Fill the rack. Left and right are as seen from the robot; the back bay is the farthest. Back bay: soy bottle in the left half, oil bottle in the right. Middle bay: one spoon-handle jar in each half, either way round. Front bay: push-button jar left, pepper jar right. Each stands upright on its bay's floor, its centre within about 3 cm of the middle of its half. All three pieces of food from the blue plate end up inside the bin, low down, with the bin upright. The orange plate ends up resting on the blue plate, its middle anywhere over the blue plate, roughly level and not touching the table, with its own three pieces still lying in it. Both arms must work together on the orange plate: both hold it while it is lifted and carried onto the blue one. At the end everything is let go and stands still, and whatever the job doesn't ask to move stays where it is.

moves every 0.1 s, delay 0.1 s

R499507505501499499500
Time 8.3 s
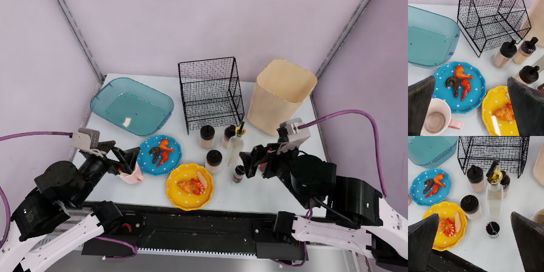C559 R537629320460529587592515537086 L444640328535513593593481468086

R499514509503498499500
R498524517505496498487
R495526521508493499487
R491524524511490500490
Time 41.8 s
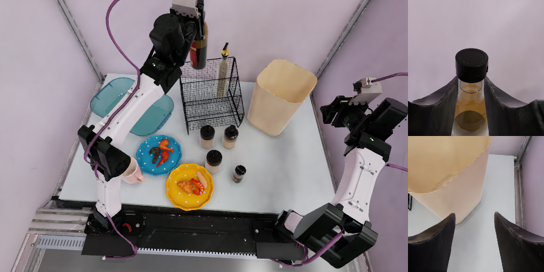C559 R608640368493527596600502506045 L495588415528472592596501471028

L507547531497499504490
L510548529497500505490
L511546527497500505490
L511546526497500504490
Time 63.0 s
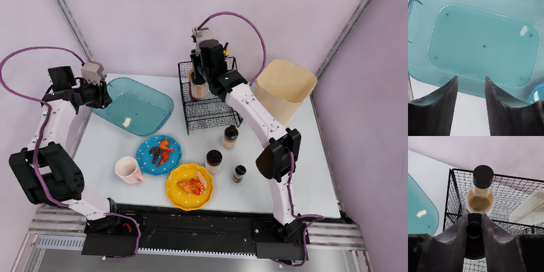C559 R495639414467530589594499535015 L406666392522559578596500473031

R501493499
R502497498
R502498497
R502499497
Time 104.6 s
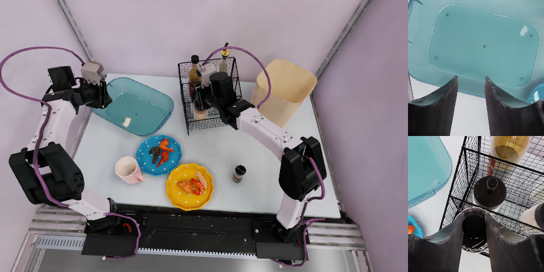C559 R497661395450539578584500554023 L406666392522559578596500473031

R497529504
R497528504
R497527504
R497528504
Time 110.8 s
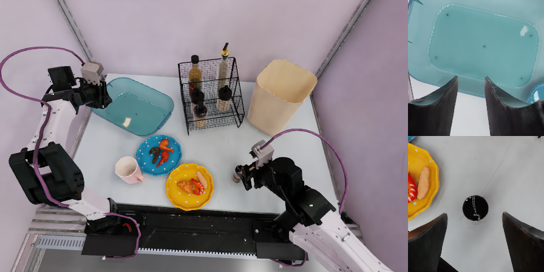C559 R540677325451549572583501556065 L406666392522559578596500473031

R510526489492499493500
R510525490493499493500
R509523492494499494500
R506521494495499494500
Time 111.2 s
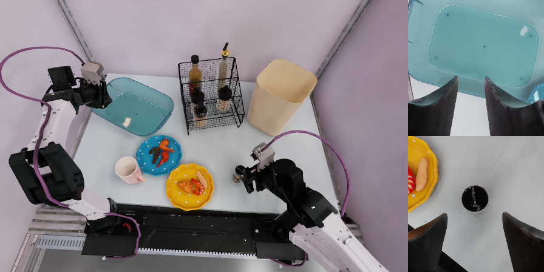C559 R541679323451552570583502556065 L406666392522559578596500473031

R505521495495499494500
R504521496495499494500
R504520497495499494500
R504520497496499495500
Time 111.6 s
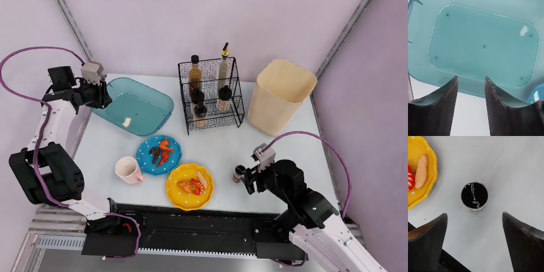C559 R542680322452553570583502556065 L406666392522559578596500473031

R503517497496499495500
R502513498497499496500
R501505500
hold
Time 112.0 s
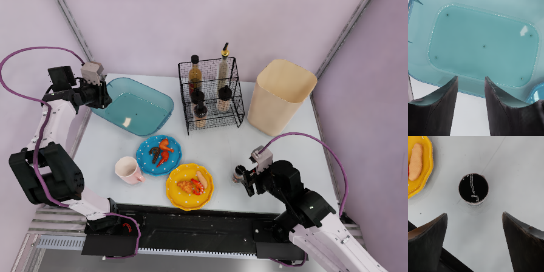C559 R543684322453557567582500557065 L406666392522559578596500473031

hold
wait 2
R496505505
R492511509
R488516515
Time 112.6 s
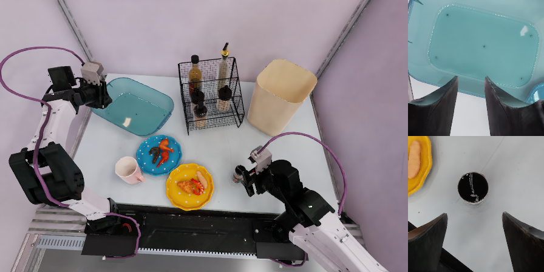C559 R543686322454559567582500557065 L406666392522559578596500473031

R485515518
R484508520504500503500
R484502520506500505500
R485497519506500505500
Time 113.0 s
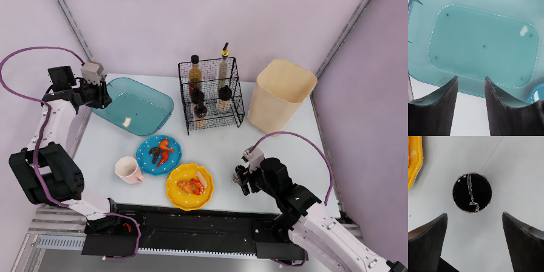C559 R541694325456563564582500557065 L406666392522559578596500473031

R488493515506500505500
R489493513505500505500
R490495511505500504500
R490497510504500504500
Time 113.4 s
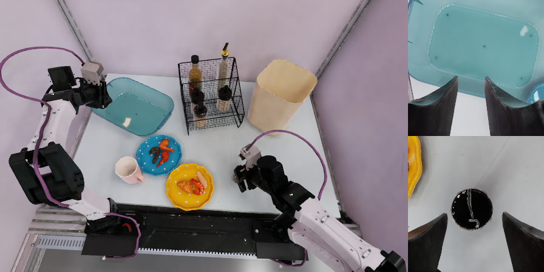C559 R539695328455561565582500557065 L406666392522559578596500473031

R491499510503500503500
R491499510504500503500
R492497509504500503500
R493495507504500503500
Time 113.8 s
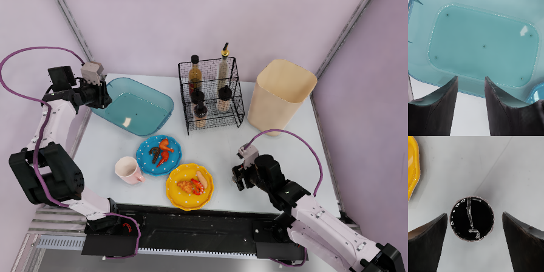C559 R537697330455561565582500557065 L406666392522559578596500473031

R494492506504501503500
R495492505504501503500
R495493504503500503500
R496493504503500503500
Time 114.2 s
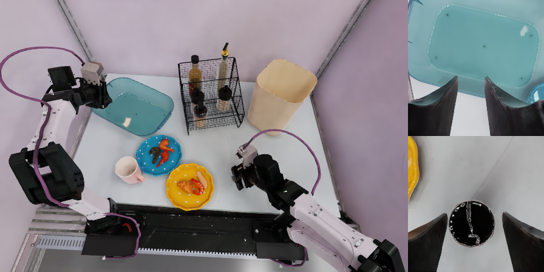C559 R537698331455561565582500557065 L406666392522559578596500473031

R496494503503500503500
R497496502
R498497501
R499498500
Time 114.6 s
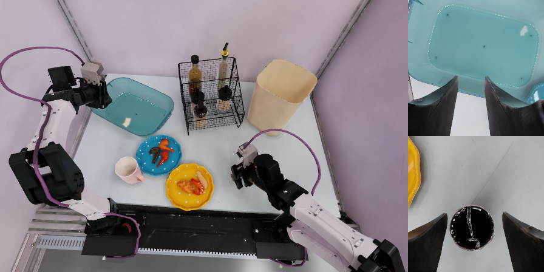C559 R536697332454559567582500557065 L406666392522559578596500473031

hold
hold
hold
hold
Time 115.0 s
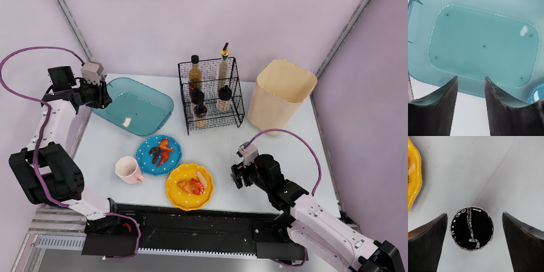C559 R536696332454558567582500557065 L406666392522559578596500473031

hold
R500501499499500499465
R500501499499500499465
R500500499499500499475
R501500500499500499492
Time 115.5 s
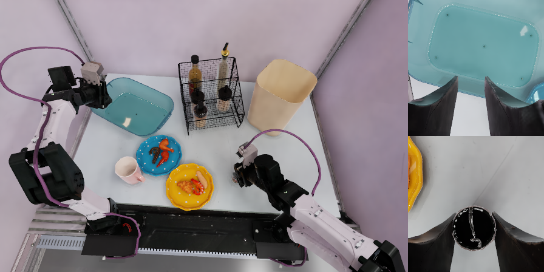C559 R536696332453558567582500557039 L406666392522559578596500473031

R501500500499501499492
R501500500499501499492
R501491500
R501482500
R499463508
R496446516
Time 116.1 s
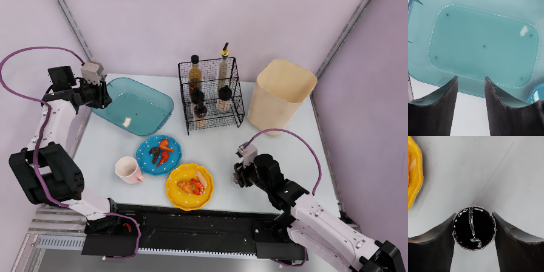C559 R536696331454560565582500557039 L406666392522559578596500473031

R491437538503503502490
R489439552504504502490
R491450562503504501490
R492455564502503500490
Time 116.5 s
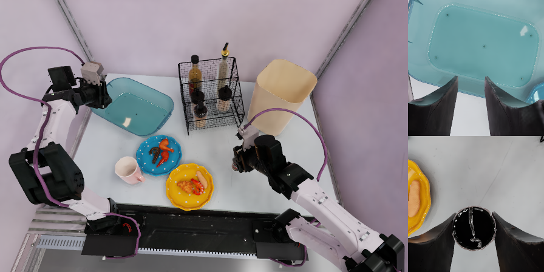C559 R534679341457560567585501553039 L406666392522559578596500473031

R492452565504502501490
R491445567506501502490
R492450560506500502490
R495458552505499501490
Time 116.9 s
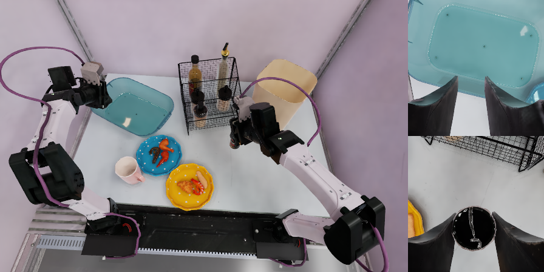C559 R531669361461561568587502549039 L406666392522559578596500473031

R498465544504499500490
R500473531503499500490
R500472533503499501490
R501472535503500501490
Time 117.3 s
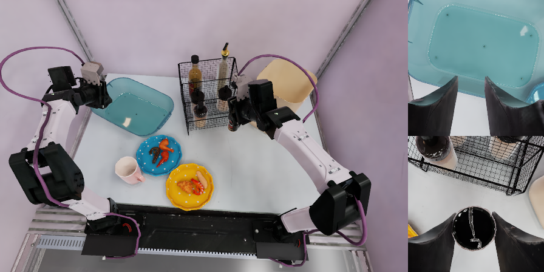C559 R530662374462561569588501547039 L406666392522559578596500473031

R500467543504500501490
R501471536505500501490
R501476535504501500490
R501479536504501500490
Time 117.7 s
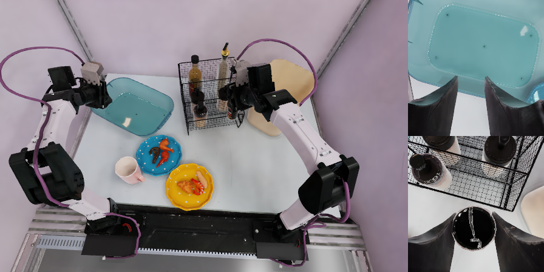C559 R529656385463561570589502546039 L406666392522559578596500473031

R500478542504502500490
R503481535504502500490
R505492525504505500490
R505499516504506500490
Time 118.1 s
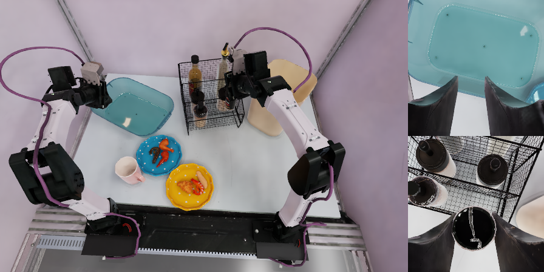C559 R527655395464561570590502544039 L406666392522559578596500473031

R504502515504507500490
R503505516505507501490
R503505516504506501490
R502505512504505501490
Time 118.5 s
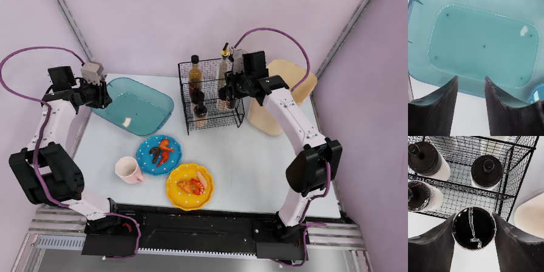C559 R528657397468562571592501540039 L406666392522559578596500473031

R501501510505504501490
R500500508506504501490
R499500506506504501490
R498497505507503502490
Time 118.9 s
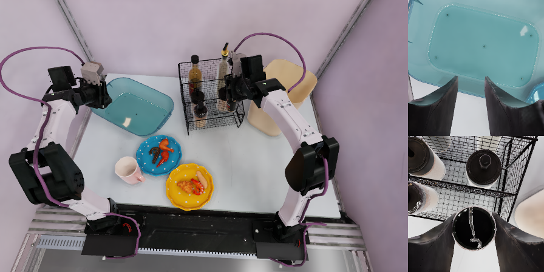C559 R529662398471564571593501537039 L406666392522559578596500473031

R498492506507503502490
R500487507508502503490
R500481507508502503490
R500480507508502503490
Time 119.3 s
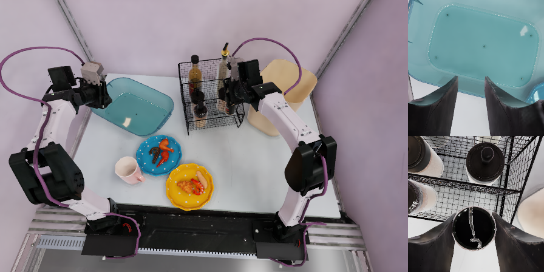C559 R528666398473565571594501535039 L406666392522559578596500473031

R500481506508501502490
R501481506508501502490
R500481506508501502490
R501481504507501502490
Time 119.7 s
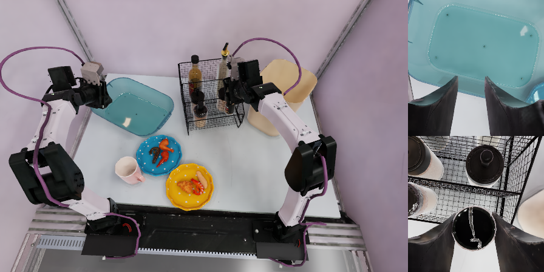C559 R528666398473564572594501535039 L406666392522559578596500473031

R501482502506501501490
R501485501504500501490
R501490500
R500497500
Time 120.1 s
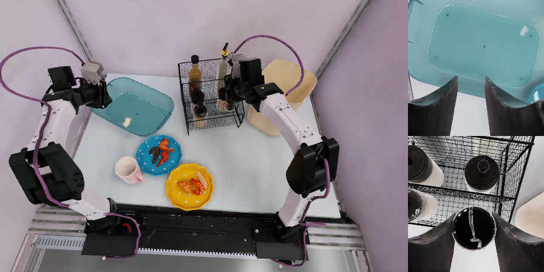C559 R529661399473559576594500534039 L406666392522559578596500473031

hold
R500503500
R500503500
R500503500
R500503500
R500502500
R500502500
R500502500
R500502500
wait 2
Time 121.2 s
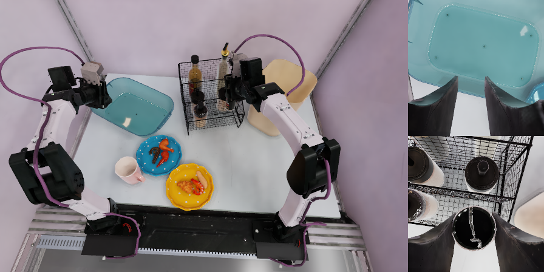C559 R529661399473559576594500534039 L406666392522559578596500473031

hold
hold
hold
hold
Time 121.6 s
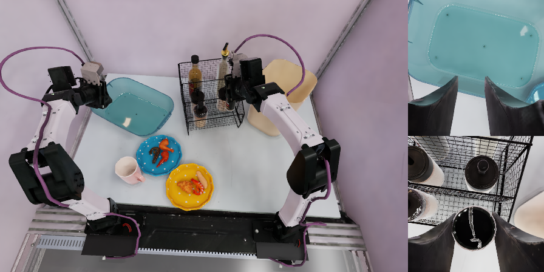C559 R529660399473559576594500534039 L406666392522559578596500473031

R500502501
R500502501
R500502501
R499505505
R498508508501500500490
R498515509
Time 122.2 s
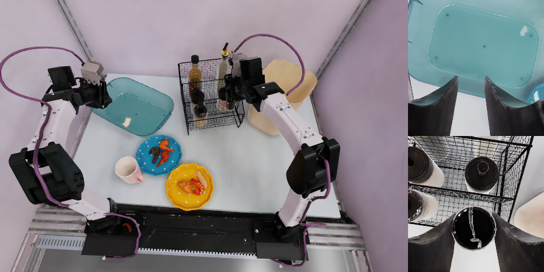C559 R529661400473559576594500534039 L406666392522559578596500473031

R498520508
R499525507
R499533503
R499541501
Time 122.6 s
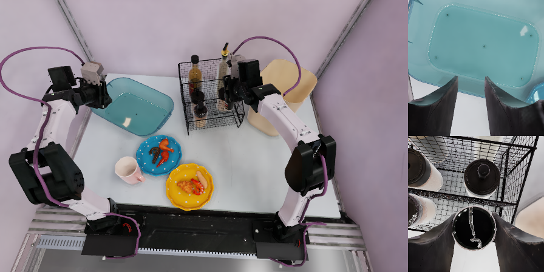C559 R528665401472559576594500534039 L406666392522559578596500473031

R500541502
R499532502
R499526503
R499521503
